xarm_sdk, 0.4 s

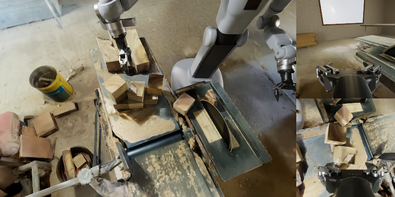R 421 -640 243, 45 22 -87, 89 -7 44, 102. L 539 227 113, 95 -12 -27, -13 -99 -3, 102. Camera 923 -545 918, -45 0 -89, 0 100 0
right.set_servo_cartesian([421.0, -640.0, 243.0, 152.8, -13.1, 92.4])
right.set_gripper_position(850)
left.set_servo_cartesian([538.5, 227.2, 113.4, -174.1, -74.1, -13.3])
left.set_gripper_position(850)

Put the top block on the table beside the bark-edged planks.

right.set_servo_cartesian([439.0, -652.7, 252.1, 155.0, 0.5, 102.0])
